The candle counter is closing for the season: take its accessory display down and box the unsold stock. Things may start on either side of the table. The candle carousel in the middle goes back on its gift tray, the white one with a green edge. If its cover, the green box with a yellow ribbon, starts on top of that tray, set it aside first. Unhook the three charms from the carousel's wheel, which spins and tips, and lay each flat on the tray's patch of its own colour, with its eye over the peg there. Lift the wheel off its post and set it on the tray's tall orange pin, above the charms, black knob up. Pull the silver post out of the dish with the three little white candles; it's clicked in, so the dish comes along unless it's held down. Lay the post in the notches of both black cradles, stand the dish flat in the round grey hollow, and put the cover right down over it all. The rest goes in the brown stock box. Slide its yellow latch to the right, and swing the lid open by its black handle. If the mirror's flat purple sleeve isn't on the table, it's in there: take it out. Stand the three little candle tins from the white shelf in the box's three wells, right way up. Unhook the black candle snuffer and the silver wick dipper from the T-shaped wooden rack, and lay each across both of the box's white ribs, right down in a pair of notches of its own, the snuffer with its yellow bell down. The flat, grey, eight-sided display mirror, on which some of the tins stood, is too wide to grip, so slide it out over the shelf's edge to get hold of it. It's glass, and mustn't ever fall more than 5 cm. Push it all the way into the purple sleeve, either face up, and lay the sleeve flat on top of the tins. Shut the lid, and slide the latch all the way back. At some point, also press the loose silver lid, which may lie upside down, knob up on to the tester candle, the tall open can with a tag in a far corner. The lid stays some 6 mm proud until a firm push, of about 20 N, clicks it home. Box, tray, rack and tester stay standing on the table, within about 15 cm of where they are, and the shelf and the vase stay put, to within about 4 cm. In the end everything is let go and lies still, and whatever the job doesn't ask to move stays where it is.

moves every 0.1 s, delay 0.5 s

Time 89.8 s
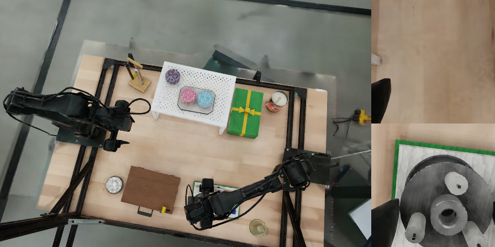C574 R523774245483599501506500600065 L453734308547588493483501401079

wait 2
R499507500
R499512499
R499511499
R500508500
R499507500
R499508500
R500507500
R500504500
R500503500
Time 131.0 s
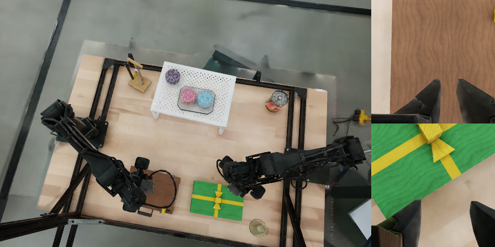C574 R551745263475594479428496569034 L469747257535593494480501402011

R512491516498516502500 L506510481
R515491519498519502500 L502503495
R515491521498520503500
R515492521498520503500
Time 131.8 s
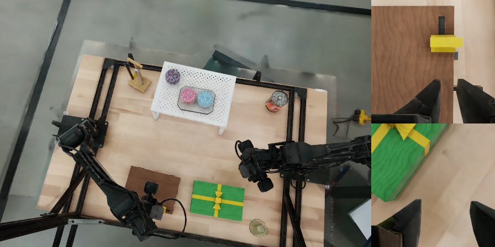C574 R560738277462592490465496594034 L475758238531595494478501402011

R509498512499511502500
R510498513499512502500
R506499507499508501500
R505499506499506500500
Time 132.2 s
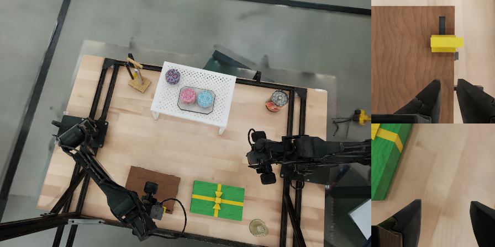C574 R565735284457590497490498599034 L475758238531595494478501402011

R505499506499506501500
R505499507500506501500
R504499505500505500500
R503499505499504500500
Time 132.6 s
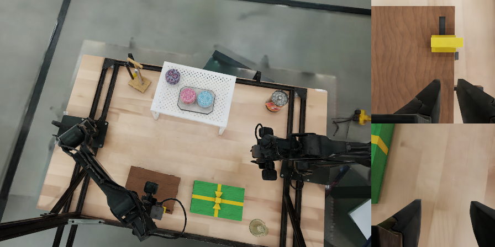C574 R568734288455589502503499600034 L475758238531595495478501402011

R504499505499505501500
R504499505500505501500
R503499504500504500500
R502499503
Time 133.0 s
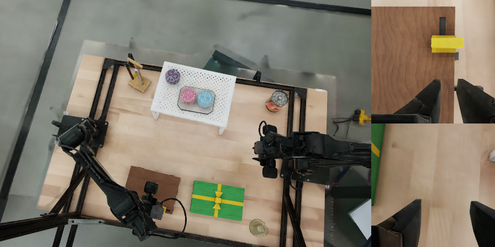C574 R569734290454589505510500600034 L475758238531595495478501402011

hold
hold
hold
hold
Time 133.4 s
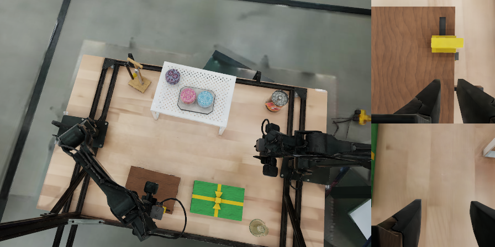C574 R570734291454589506515501599034 L475758238531595495478501402011

L505514499
L509523496
L509525497
L510517498
L510510497
L508505498
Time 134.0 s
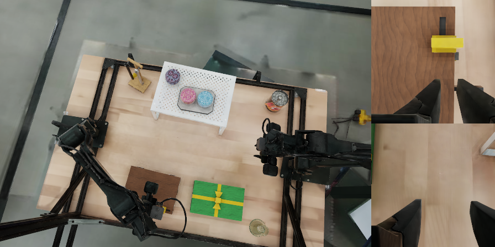C574 R571733292454589507516501599034 L476758238531595494478501402011

L507501498
L508500499
L509499498
L505499499
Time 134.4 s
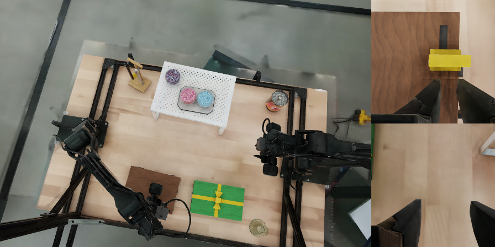C574 R571733292454589507517501599034 L480767237531595495479502402011

L504499499
L505500499
L506501499
L505500499
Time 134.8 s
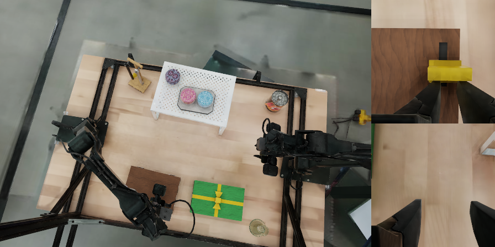C574 R571733292454589507517501599034 L483767236531595495479501402011

L504500499
L504500499
L503500499
L502499499
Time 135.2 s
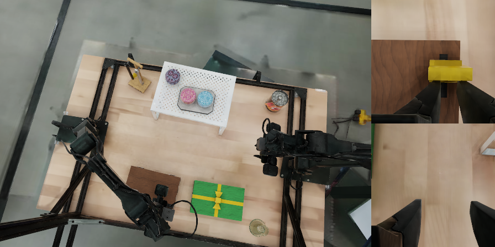C574 R571733292454589507517501599034 L485767236531595495479501402011

hold
hold
L491487500499500498517
L482474500499500497517
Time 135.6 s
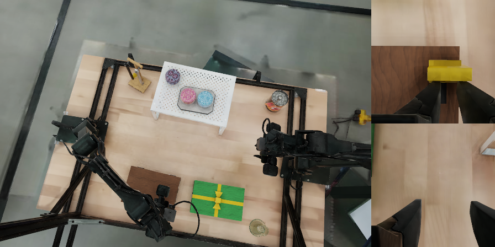C574 R571733292454589507517501599034 L485767235530595495478501402011

L471482496498500494510
L465495494498500492500
L464504494498500492500
L476502495498500495500
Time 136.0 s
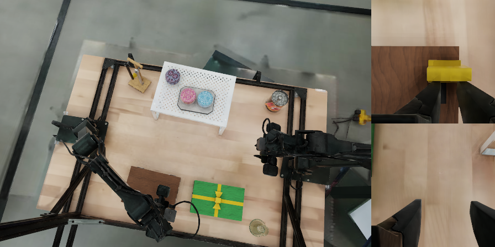C574 R571733292454589507517501599034 L485766236531595494478501402017

L484508497499500496500
L487514498499499496500
L486516498500500497500
L490511498
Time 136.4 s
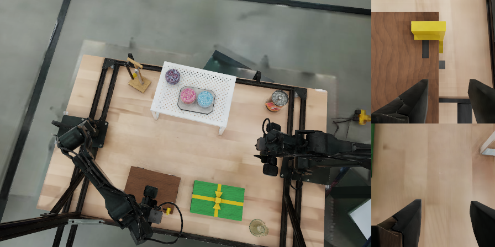C574 R571733292454589507517501599034 L474761233539592492478501402027

L495509499
L498510500
L500511501
L500508501
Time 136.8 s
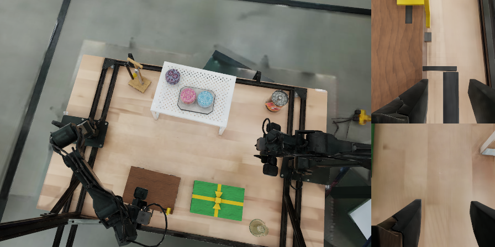C574 R571733292454589507517501599034 L467765232545589491479501402027

L499506500
L499505500
L499506500
L500507501
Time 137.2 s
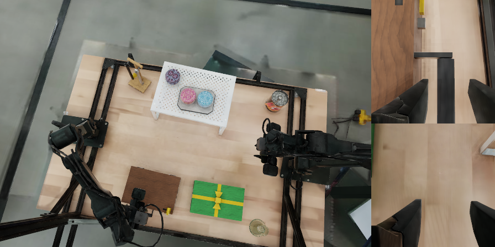C574 R571733292454589507517501599034 L466768231545589491478501402027

L500506501
L499504501
hold
hold
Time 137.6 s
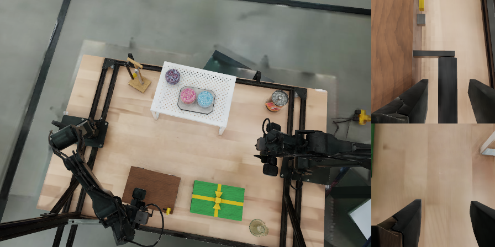C574 R571733292454589507517501599034 L466770231546589491479501402027

hold
hold
L499501500500500499480
L500501500500500499480
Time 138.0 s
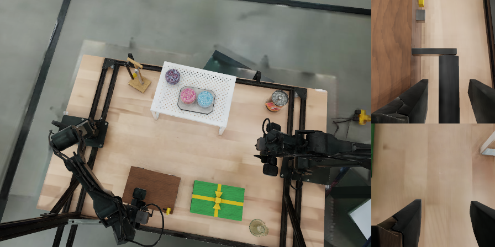C574 R571733292454589507517501599034 L466772231546589491479501402027

L500500500500500500490
L500499500500500500495
L500499499499500500495
L500500499500500500495
L500478505
L501457510
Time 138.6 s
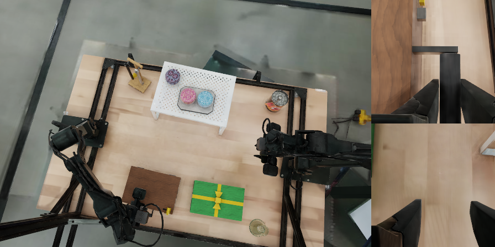C574 R571733292454589507517501599034 L465772232546588491479501402013

L503446517
L504449523
L505454529
L507458534
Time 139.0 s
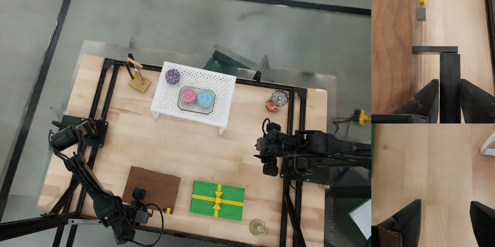C574 R571733292454589507517501599034 L465771232546588491479501402013

L508463539
L508468543
L508476540
L508484536
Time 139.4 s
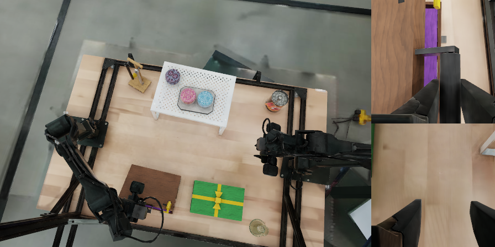C574 R571733292454589507517501599034 L467749240546588491479500402013

L507488533
L507491535501500499490
L508496536
L507497535
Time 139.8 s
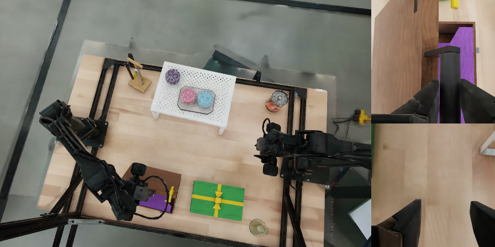C574 R571733292454589507517501599034 L471735256546588490479500402013

L507501536503500500490
L508505537506500499490
L508506536506500499490
L508510535507500499490
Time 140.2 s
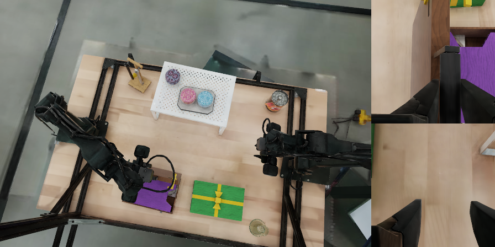C574 R571733292454589507517501599034 L474731270547588491479501402013

L507514534507500499490
L507515533507500498490
L507519532508500498490
L506523530508500499490
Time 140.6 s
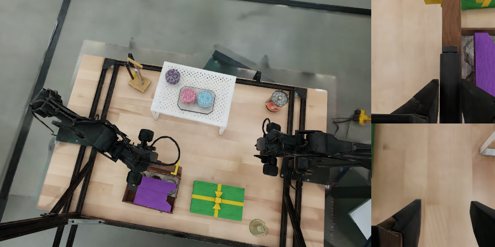C574 R571733292454589507517501599034 L477731282548588494479505402013

L506523529508500499490
L506526526507500499490
L505528523506500499490
L504526519506500499490
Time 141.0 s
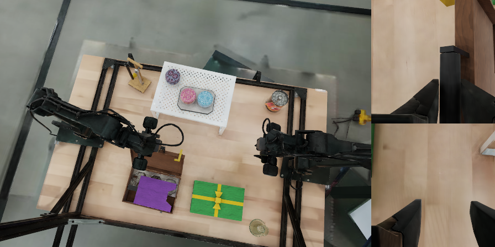C574 R571733292454589507517501599034 L480736296550587502480514403013

L503517513504500500490
L502515509
L501515508502500500490
L500515507
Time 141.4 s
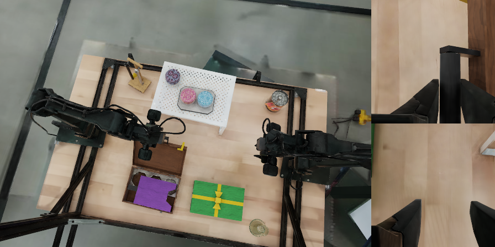C574 R571733292454589507517501599034 L482745308552585511480525405013

L500512506
L501509504
L500509503501500501490
L500507503
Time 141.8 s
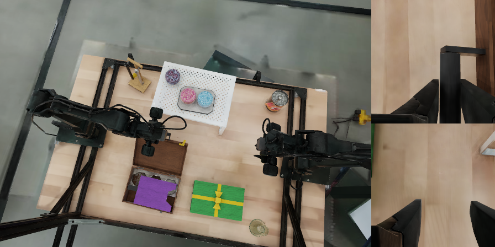C574 R571733292454589507517501599034 L483752313552584515480529406013

L500506503
L500506502
L500506502501500500490
L500506502
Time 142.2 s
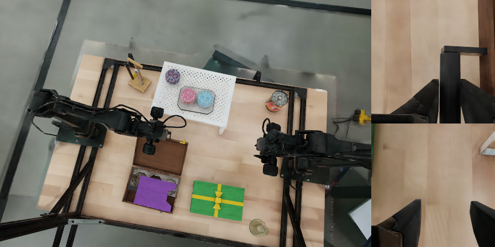C574 R571733292454589507517501599034 L484756315553583516481530407013

L500503502501500500514
L500501501500500500514
L499500500500500500512
L499501500
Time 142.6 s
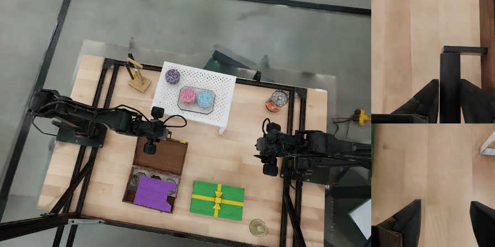C574 R571733292454589507517501599034 L484759316553583517481531407013

hold
hold
hold
hold
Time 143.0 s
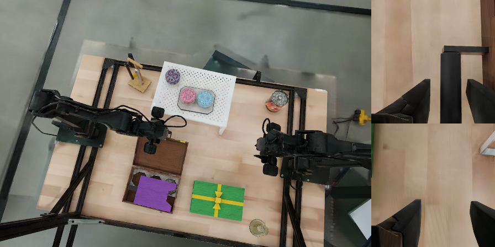C574 R571733292454589507517501599034 L484759316553583517480531407026

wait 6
L491487495500500501516
L481475491499500501516
L479479479497500502510
L481492471496499503500
L483497469496499503500
L484499470495499503500
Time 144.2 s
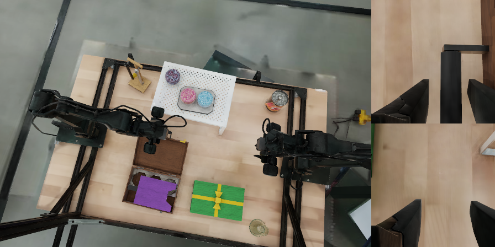C574 R571733292454589507517501599034 L483759316553583517480532407029

L484500469495500504500
L484501468495500504500
L484504468495500504500
L485506468495499504500
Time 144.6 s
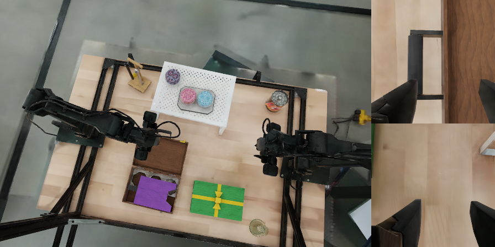C574 R571733292454589507517501599034 L476753307550586514479528406042

L485507468495499504500
L484508469496499504500
L484509468495500504500
L485509469495500504500
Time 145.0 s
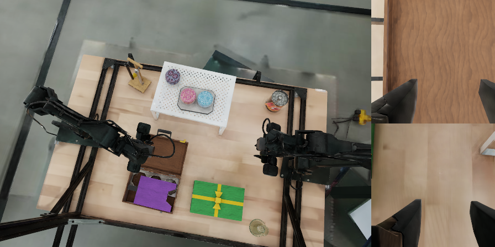C574 R571733292454589507517501599034 L468753293544589508478520404042

L485511470495499504500
L485513469496499504500
L487512472496500503500
L492507482497500502500
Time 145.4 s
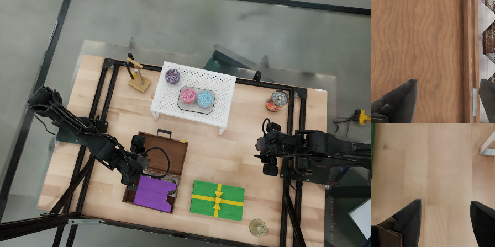C574 R571733292454589507517501599034 L462757280539592503478513403042

L494506486498499502500
L494506486498499502500
L493507486
L495506489498500501500
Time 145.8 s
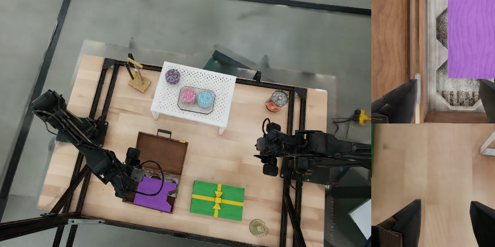C574 R571733292454589507517501599034 L456762268534594498478506403042

L496504491
L497503493
L498503494499500501500
L498502495
